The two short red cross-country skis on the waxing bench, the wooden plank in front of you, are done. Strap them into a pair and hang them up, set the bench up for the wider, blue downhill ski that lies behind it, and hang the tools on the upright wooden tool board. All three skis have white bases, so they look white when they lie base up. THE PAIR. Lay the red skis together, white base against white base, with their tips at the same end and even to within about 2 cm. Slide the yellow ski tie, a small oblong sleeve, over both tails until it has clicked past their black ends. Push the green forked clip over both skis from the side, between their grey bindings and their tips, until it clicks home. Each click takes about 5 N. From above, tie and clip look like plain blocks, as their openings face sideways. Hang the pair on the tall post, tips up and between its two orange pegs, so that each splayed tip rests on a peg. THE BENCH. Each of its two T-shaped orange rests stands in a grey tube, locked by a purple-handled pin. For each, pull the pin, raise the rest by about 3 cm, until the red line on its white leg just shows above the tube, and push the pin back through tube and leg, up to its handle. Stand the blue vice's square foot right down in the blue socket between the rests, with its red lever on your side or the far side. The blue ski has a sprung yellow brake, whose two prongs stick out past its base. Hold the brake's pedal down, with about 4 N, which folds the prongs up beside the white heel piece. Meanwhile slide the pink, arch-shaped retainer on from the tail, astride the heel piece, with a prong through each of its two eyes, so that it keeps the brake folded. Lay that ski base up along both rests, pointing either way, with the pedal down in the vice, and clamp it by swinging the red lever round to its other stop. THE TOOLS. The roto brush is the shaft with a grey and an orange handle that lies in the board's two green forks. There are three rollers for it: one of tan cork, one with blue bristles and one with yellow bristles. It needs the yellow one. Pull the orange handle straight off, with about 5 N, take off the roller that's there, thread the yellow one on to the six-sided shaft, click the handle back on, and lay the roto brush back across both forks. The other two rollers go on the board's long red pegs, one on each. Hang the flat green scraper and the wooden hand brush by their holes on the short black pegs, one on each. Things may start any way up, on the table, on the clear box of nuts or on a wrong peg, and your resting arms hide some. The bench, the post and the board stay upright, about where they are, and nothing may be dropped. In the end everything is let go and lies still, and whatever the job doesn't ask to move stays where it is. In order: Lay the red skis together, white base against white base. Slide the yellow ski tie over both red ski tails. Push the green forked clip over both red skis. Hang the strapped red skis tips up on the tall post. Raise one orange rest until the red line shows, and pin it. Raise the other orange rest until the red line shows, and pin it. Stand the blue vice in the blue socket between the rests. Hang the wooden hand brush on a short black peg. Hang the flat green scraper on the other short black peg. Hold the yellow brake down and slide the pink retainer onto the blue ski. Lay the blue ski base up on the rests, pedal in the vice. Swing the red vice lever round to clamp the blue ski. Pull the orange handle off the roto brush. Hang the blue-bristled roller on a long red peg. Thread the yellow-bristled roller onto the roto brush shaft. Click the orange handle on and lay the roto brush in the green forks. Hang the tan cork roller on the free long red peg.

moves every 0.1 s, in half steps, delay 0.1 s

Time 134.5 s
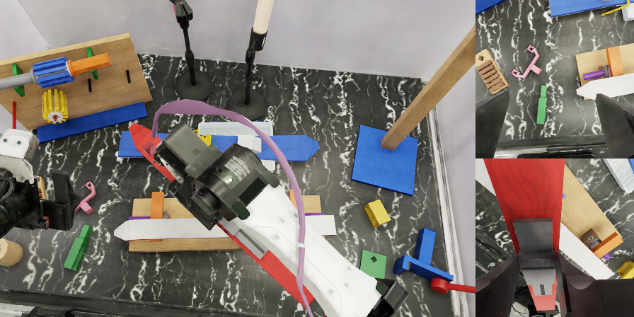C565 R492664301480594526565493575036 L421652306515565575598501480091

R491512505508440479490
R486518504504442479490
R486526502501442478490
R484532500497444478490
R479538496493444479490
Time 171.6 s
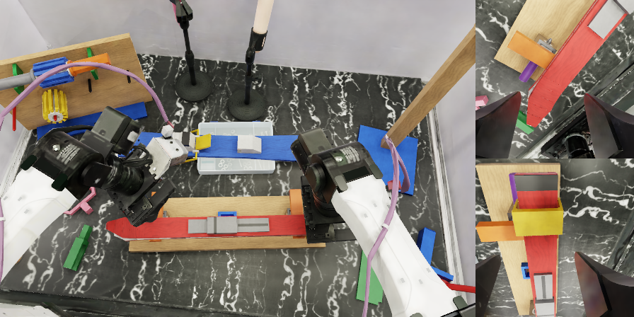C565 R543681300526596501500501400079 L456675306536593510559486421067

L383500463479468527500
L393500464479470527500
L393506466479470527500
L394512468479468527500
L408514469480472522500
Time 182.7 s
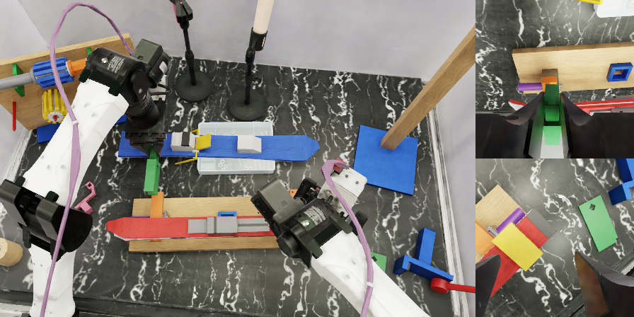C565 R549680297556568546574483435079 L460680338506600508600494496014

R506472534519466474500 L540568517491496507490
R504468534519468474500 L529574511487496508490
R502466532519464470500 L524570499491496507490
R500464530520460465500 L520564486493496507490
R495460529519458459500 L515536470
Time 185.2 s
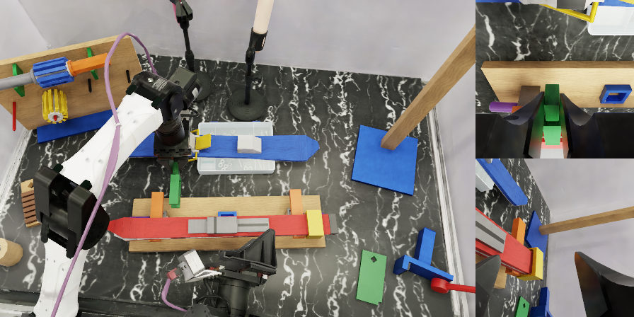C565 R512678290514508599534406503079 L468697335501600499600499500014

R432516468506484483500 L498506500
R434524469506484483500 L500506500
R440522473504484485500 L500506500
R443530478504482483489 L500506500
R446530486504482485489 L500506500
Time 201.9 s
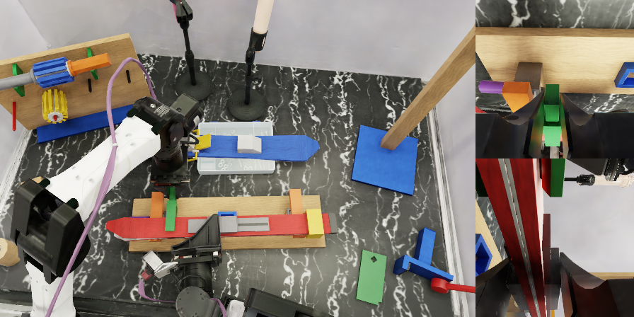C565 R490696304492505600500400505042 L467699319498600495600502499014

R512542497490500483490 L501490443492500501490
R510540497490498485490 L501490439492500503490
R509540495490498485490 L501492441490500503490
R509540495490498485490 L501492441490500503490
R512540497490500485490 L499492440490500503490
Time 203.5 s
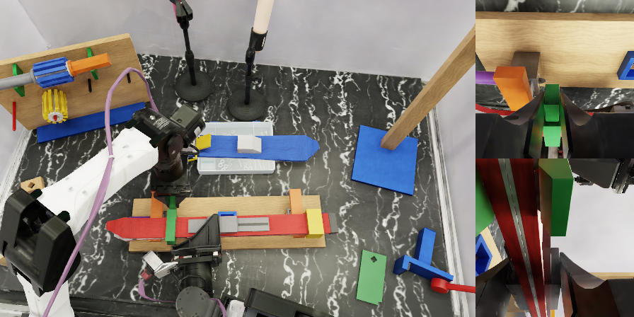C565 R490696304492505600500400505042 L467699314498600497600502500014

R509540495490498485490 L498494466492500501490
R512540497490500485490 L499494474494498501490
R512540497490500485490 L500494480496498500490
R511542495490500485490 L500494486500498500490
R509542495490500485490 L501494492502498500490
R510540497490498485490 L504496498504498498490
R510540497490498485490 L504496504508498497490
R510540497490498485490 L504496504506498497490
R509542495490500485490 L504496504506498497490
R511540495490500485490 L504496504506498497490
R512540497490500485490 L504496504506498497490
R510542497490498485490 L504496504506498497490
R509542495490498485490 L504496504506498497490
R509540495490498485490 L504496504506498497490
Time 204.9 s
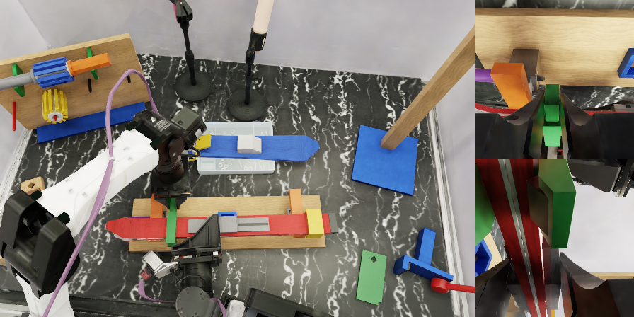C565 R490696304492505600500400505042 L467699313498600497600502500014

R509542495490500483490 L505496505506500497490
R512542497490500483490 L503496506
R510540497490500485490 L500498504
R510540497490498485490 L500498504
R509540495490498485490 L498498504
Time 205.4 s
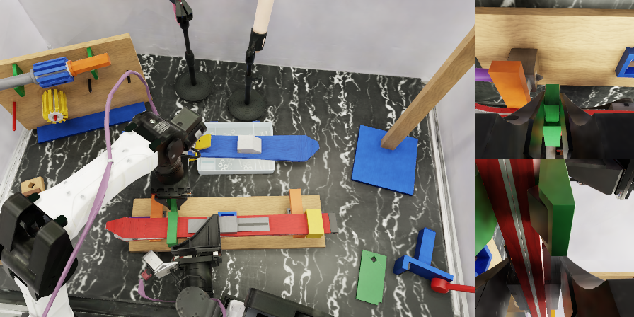C565 R490696304492505600501400505042 L468698313499600498600501500014

R509542495490498485490
R510540497490500485490
R509540495490500485490 L500498502500500500524
R509540495490500485490 L500498502500500500524
R510542497490498485490 L500498502500500500522
R510542497490498485490
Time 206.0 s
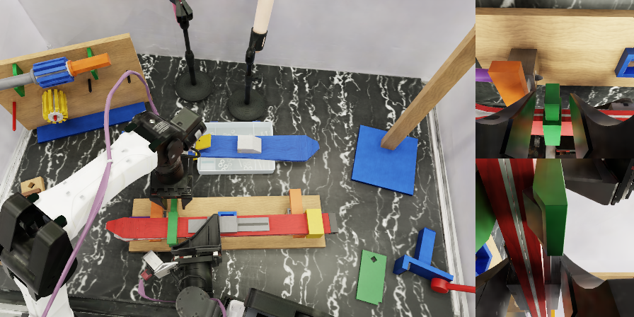C565 R490696304492505600501400505042 L468698313499600498600501500036

R510540497490498485490
R509542495490500483490
R511542495490500483490
R511540495490500485490
R510542497490498485490
R510542497490498485490 L502492502
R510542497490498485490 L502482502
R509542495490500483490 L500462502
R511542495490500483490 L498446498
R510534497492500487490 L483428492504502502500
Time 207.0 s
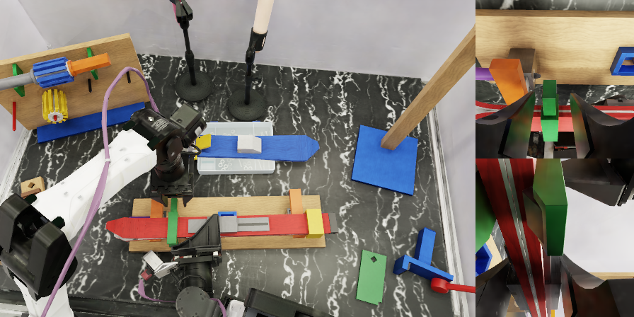C565 R490696304492505600501400505042 L469695314501600500600499500037

R506526497495500491490 L468422486508504503500
R504512498497498492490 L443426476519506504500
R500498498498498496490 L423428479529508503500
R500496500 L432452484527506503500
R500474500500500498490 L422466489531508504500
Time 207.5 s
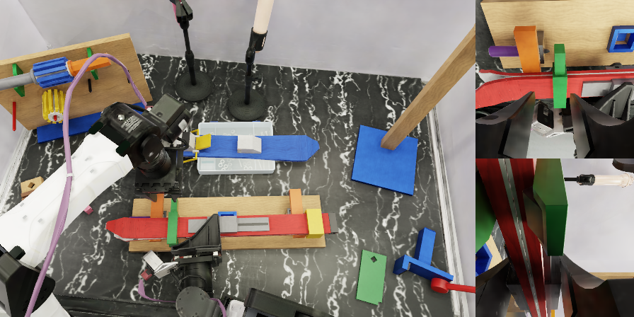C565 R490696304492505600501400505042 L464679311504599512600496497037

R500450500 L422476501535508506500
R498438498 L414480502537510508500
R500428498 L414466504543510505500
R498430500 L435472512537508504500
R500438500 L437476511537510504500
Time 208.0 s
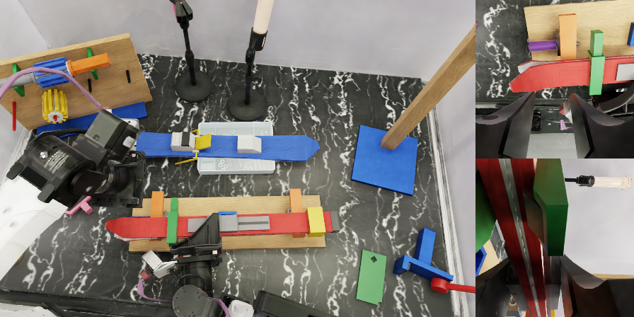C565 R490694304492507599498400507042 L449669307507594534600495492037

R498450500505500505490 L437480513535510506500
R498454500505500505490 L445492514527508507500
R498452502505500507490 L441480513533508504500
R498450502507500509490 L439474515535510504500
R498448500507500509490 L447484514529508505500
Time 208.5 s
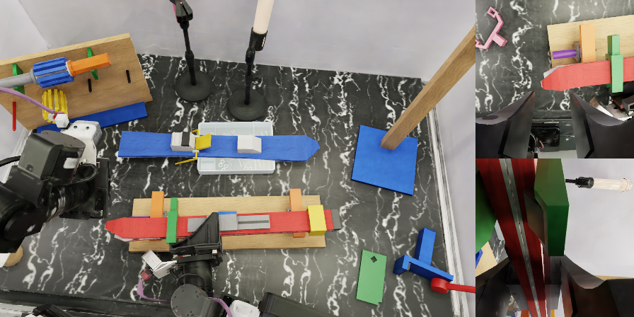C565 R490693304492509599496400508042 L437661306510584553599496488037

R498450500507500509490 L455480515529510503500
R500460500507500507490 L466486518525512503500
R500476502 L470494520520512502500
R498492502 L474494519518510502500
L484498522514512502500
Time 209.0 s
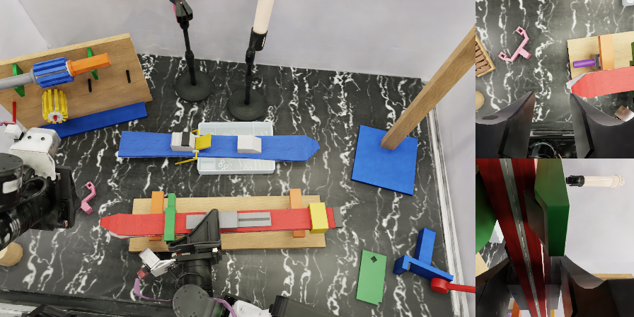C565 R490687304491505599500400505042 L426655304511574567599499486037

L491500523512512501500
L493504525510510501500
R498504500 L493506523508508501500
R498506500 L495504523508508501500
R498506500 L495502523508508501500
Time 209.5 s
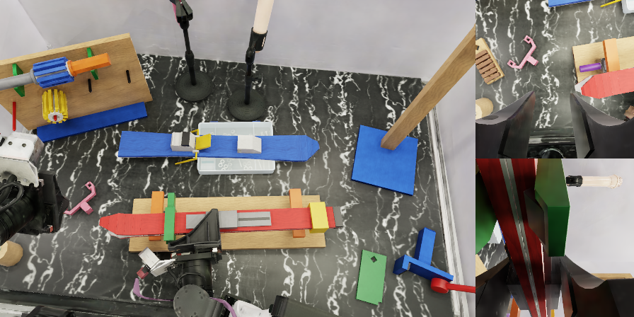C565 R490686304491505599500400505042 L423652303513568572598500483037

R500506500 L493502523508506499500
R500506500 L497506525506506499500
R500506500 L501510526504506500500
R500506500 L505514528502506500500
R500506500 L505516528
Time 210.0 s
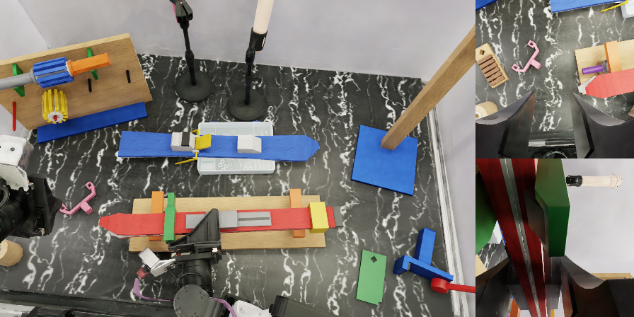C565 R490686304491504600501400505042 L421650303514565575598501481037

R500506500 L503514528
R500504500 L503514526
L503510524
L502504516
L501502512
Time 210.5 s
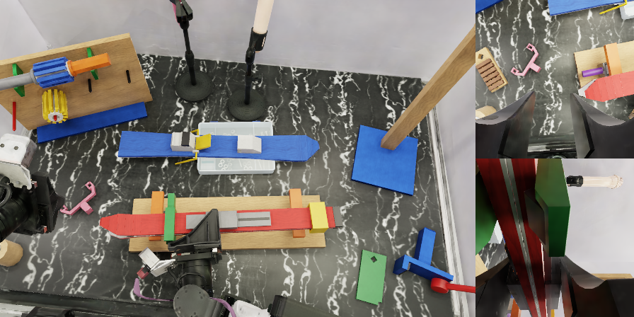C565 R490686304491505599500400505042 L421651305515564575598501480037

L501502506
hold
hold
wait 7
R504480504498504498490
R511460507498506496490
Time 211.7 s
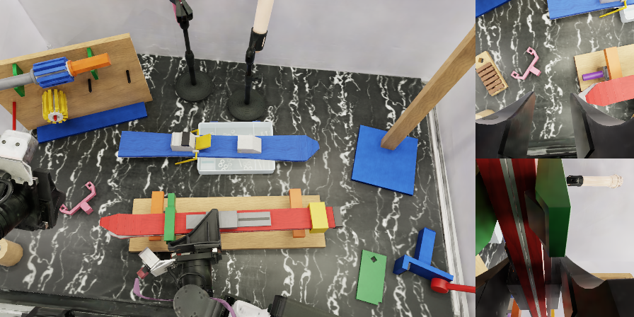C565 R490686304491505600500400505042 L421651306515564576598501479037

R533428508498510500490
R555398510498512504490
R588382508500512520490
R611390503499510528490
R618418496498506536490
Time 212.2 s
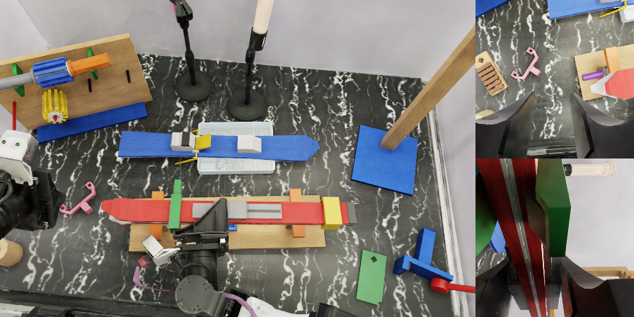C565 R496671306497504600507400504042 L421651306515564576598501479037

R614446495496502537490
R594462495498496538490
R580466497499492540490
R572462498501492544490
R568456498501492546490
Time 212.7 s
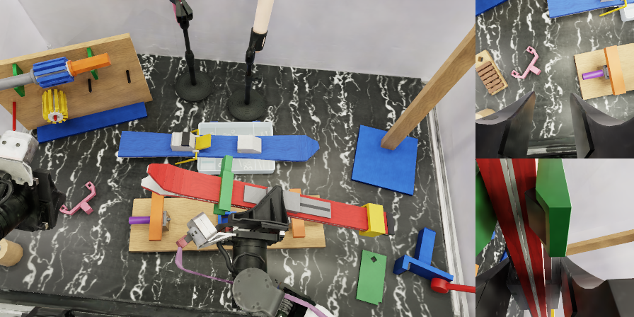C565 R519655306504500600537407499042 L421652306515564575598501479037

R566450498504492548490
R564450499503490546490
R562442497504490548490
R560432497506490550490
R560420493510488553490
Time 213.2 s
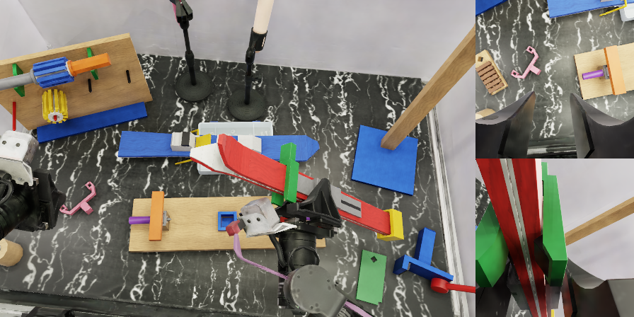C565 R536643306508496600564423492042 L421652306515564575598501479037

R561416491512488555490
R563418485512488553490
R562418483512486553490
R558420479512484555490
R558424479514484555490
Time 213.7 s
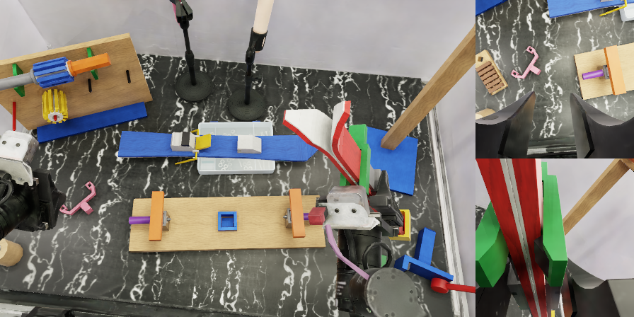C565 R555626303516491598584449482042 L421652306515564575598501479037

R552436484512484555490
R547450492512482553490
R522466501509480543490
R516488516509478539490
R515500528508478535490
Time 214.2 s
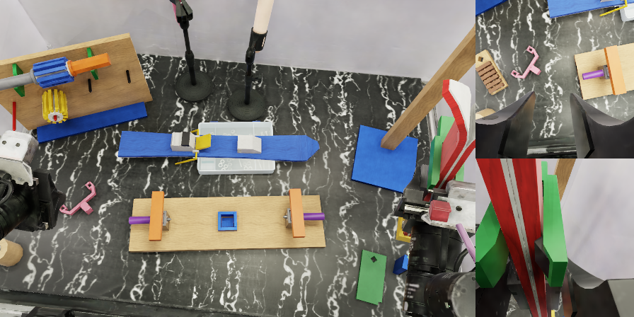C565 R574617300526491596593476472042 L421652306515564575598501479037

R520500536510480535490
R533510538509486529490
R525518539511484523490
R521524540512484517490
R510514535514484513490
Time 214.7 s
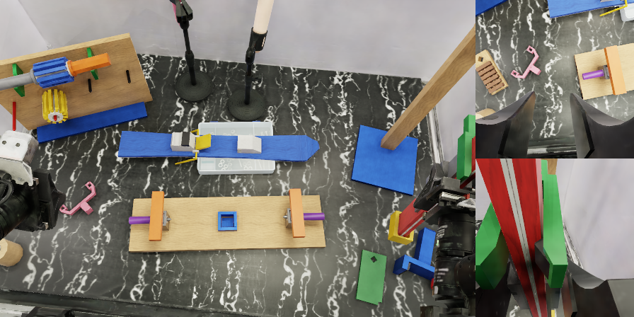C565 R585625304529500596595491471042 L421652306515564575598501479037

R510504535517488508490
R506488534521488504490
R508482531524490499490
R509480529522492499490
R509478525522494497490
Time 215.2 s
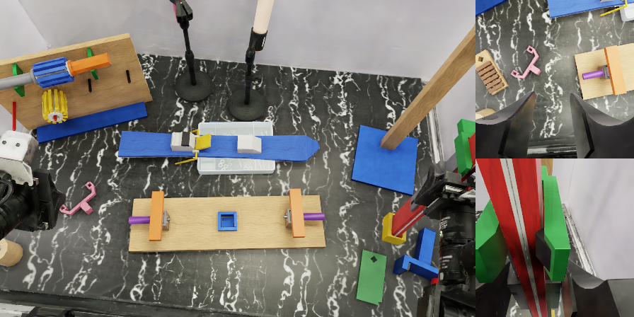C565 R590634309528505596596497472042 L421652306515564575598501479037

R505472522522494497490
R501466522522492497490
R499464524522492497490
R499464526522492497490
R497462527522492497490
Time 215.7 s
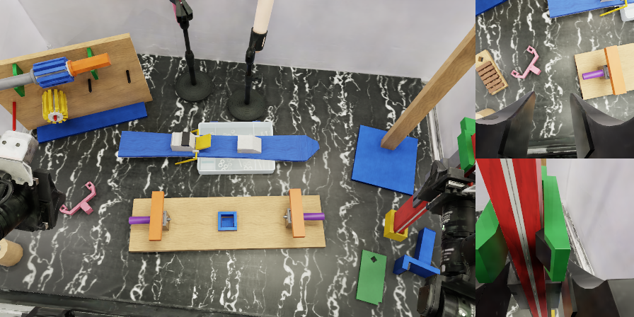C565 R593637311529505596596497471042 L421652306515564575598501479037

R497460525522492497490
R494458519522492495490
R493456513522494495490
R491454509522494495490
R491454509522494495490
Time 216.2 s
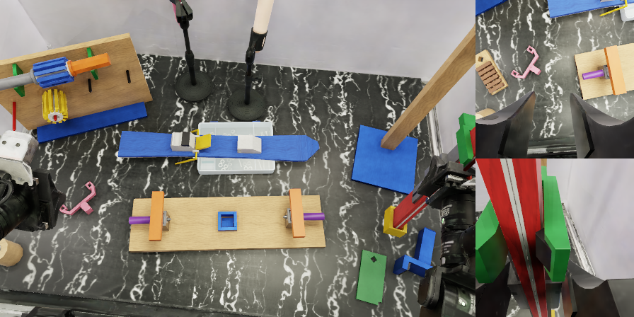C565 R594638314529506596596498471042 L421652306515564575598501479037

R491454507522494495490
R491454507522494495490
R493456507520494496490
R493462507518494496490
R495472505514496496490
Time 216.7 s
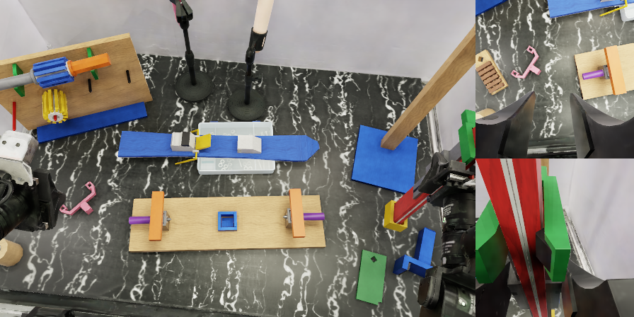C565 R593635314527502596596498473042 L421652306515564575598501479037

R496480502510498497490
R500490500506500499490
hold
hold
hold
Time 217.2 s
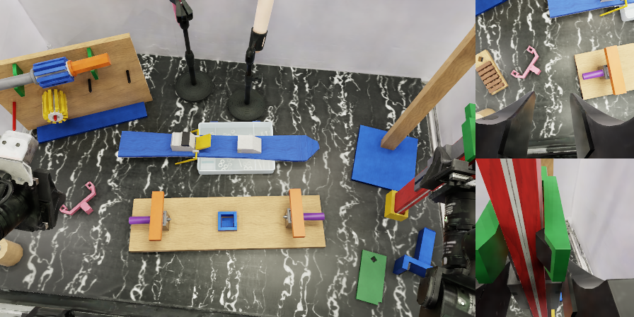C565 R593632315526496597597499474042 L421652306515564575598501479037

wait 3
R503502512
R507502523498502502490
R510500537
R516498547500504504490
R514486553
R512468555508502501490
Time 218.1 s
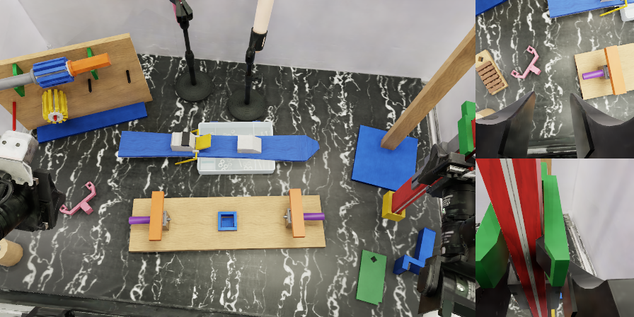C565 R595637320527501596596500473042 L421652306515564575598501479037

R513450559512502499490
R515444561514502496490
R513448563513502494490
R513454563511500495490
R511458561512500497490
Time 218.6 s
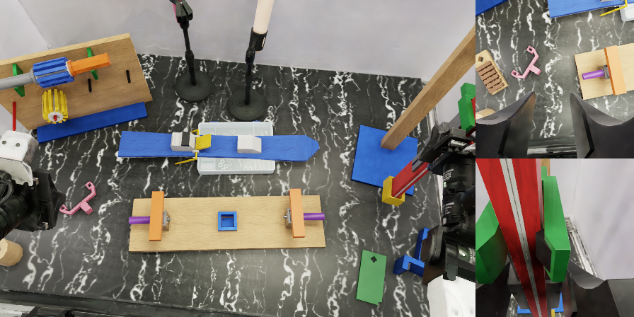C565 R598637330527502596596502473042 L421652306515564575598501479037

R512460555510500497490
R507458543512500497490
R502464534511500495490
R499468528511500495490
R499472524510500497490
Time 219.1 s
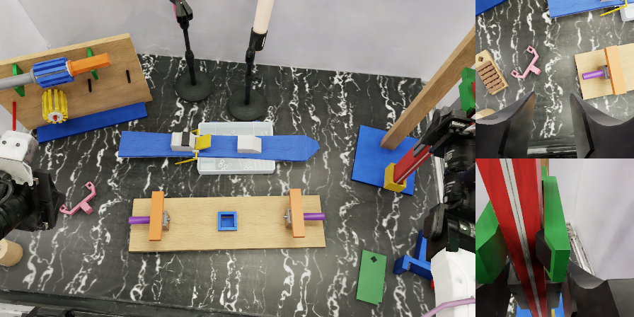C565 R601638338527501596596502473042 L421652306515564575598501479037

R498476520510500497490
R498482514508502497490
R495484511510502497490
R495490509508500497490
R495498509
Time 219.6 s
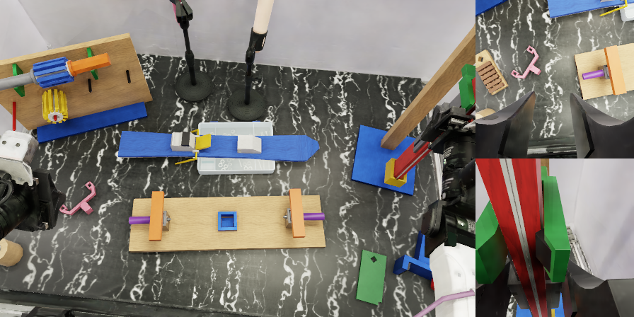C565 R602638340527499596596501473042 L421652306515564575598501479037

R495504509
R495506509
R495504509
R495504509
R493506509
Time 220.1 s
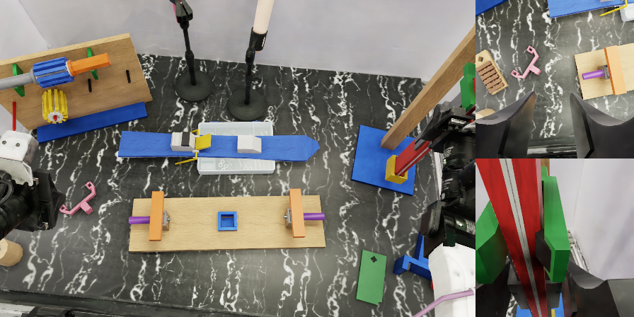C565 R602637340527497596596501473042 L421652306515564575598501479037

R495506509
R495506507
R495504505
hold
hold
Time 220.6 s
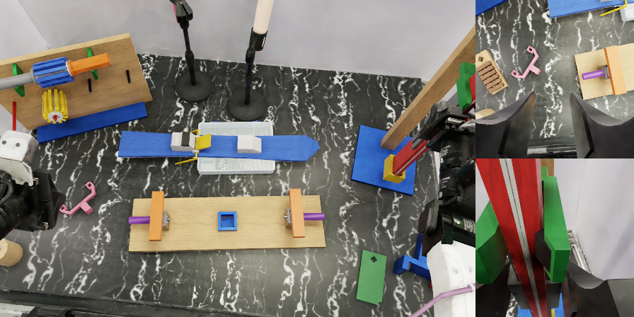C565 R601638341526497596596501474042 L421652306515564575598501479037

hold
hold
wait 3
R500506500
R500512500
R500514500
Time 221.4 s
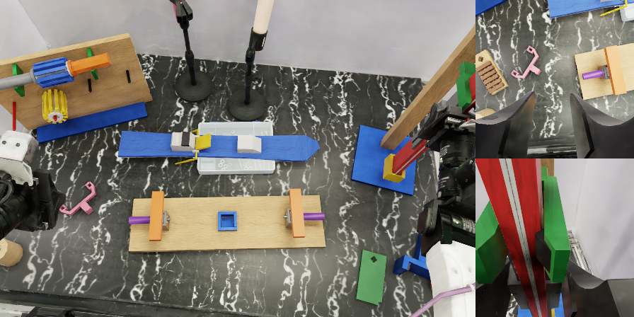C565 R601638341527497596596501473042 L421652306515564575598501479037

R500516500
R500514502
R502512502
R502514502
R500516502
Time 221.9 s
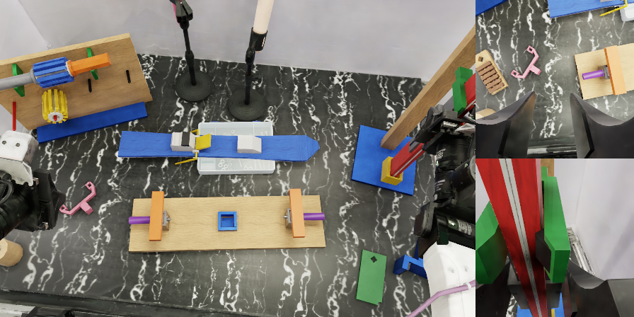C565 R601641341527497596596501473042 L421652306515564575598501479037

R500514502
R500514502
R502518502
R502522500
R500528500
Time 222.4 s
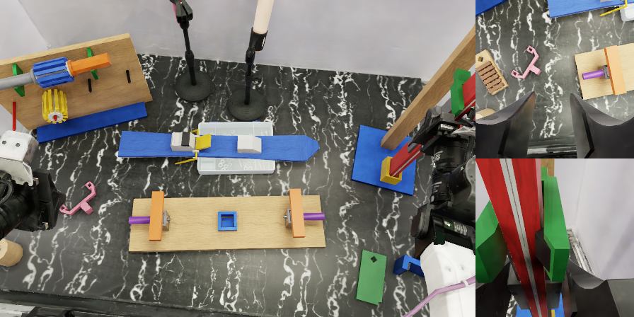C565 R601643341527495596596501473042 L421652306515564575598501479037

R500500500500500500490
hold
hold
hold
R500502500498500500534 L502506500496494496505
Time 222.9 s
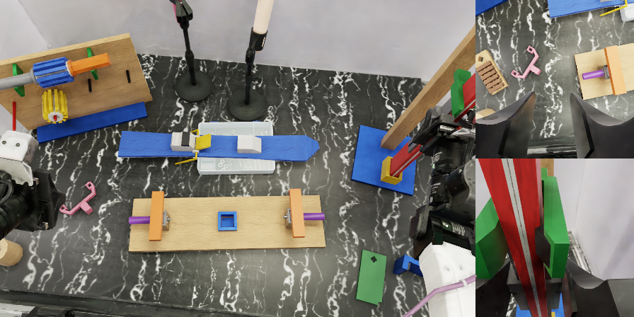C565 R601643341527493596596501473042 L421652306515564575598501479037

R500502500498500500534 L502510500491490493505
R500502500498500500532 L504520500484480486500
R500518500492500503500 L508528499478474480500
R497532490488500503500 L510534497471468477500
R496534482489500505500 L511536495469464473500
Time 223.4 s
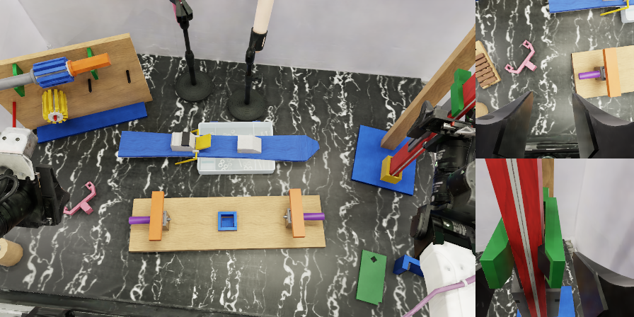C565 R601638341527488596596501473075 L422655307513568572599494488041

R489536461489500505500 L511534493468460471500
R485542443487500506500 L511530491468458471500
R473558427483500506500 L511526489470460471500
R467564421481500506500 L511522489473460473500
R470570437479498507500 L509516491477468478500
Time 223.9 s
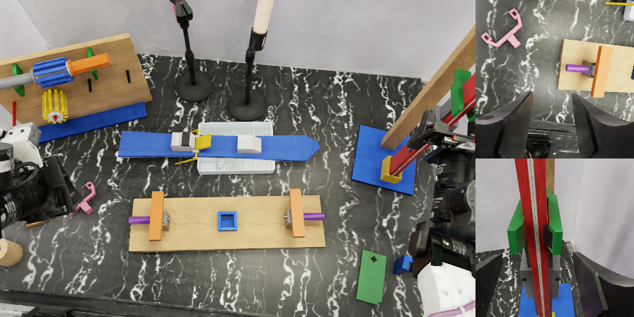C565 R598635332527485595596500473075 L424663307510581558597479513041

R454580455473498509500 L509516491478470480500
R438590473467496510500 L507514491480472480500
R425604479461496511500 L507516491480470480500
R425608477459498509500 L507516491477472478500
R431608476459502507500 L511518489477472478500
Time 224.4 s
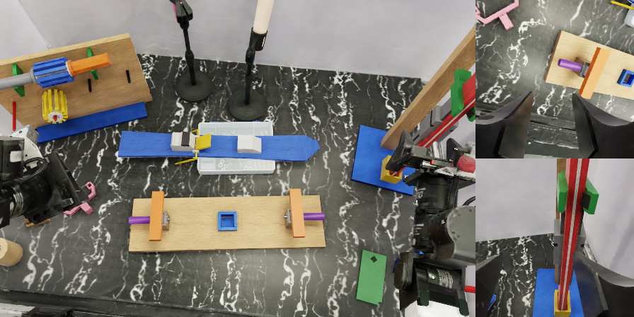C565 R584636324522488597598501478075 L425667307509586550591472532041

R431608476456504505500 L511520489475472479500
R455602481460506503500 L511512489482478482500
R457602481460508503500 L509514487480478482500
R457600479462508500500 L509516487480478480500
R437600475460504501500 L511520487475476479500
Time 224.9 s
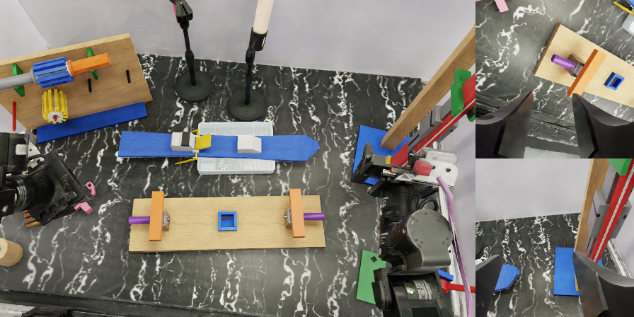C565 R569642321519498598598502481075 L426671308511590542582468547041

R453588477466504500500 L511518487478482482500
R457586477466508500500 L512520484478480482500
R455582477466508500500 L512520482478480482500
R437582475466504498500 L510524483474476481500
R454572481468504498500 L508524481476480483500
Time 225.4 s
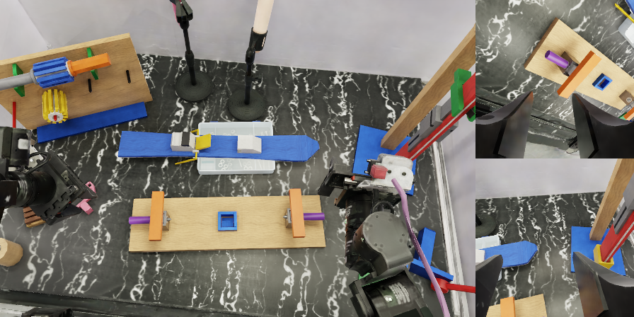C565 R555649318515509598599502485075 L427673308514592536573465559041

R457568481469508496500 L510528479474480483500
R455564481469508496500 L511528477474478481500
R435568477469506496500 L513534474469476479500
R454564481471506495500 L511532475472480481500
R457566479471508493500 L511532475470480481500
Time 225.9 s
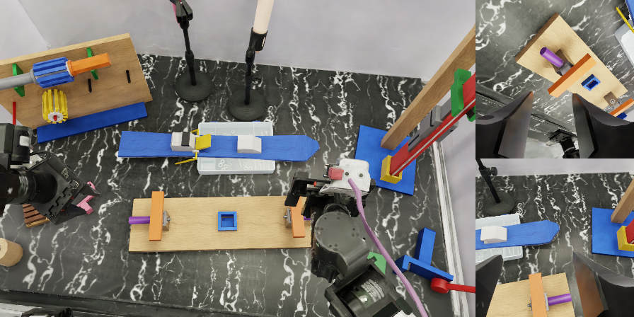C565 R540654315511519598599503488075 L428676309518594530561465571041

R457564477471508493500 L513530474472478481500
R438564473471504491500 L513532474469476479500
R455562477473504491500 L513528474472480481500
R461566476473506489500 L513528476472480481500
R461564476473508489500 L513528476471478479500
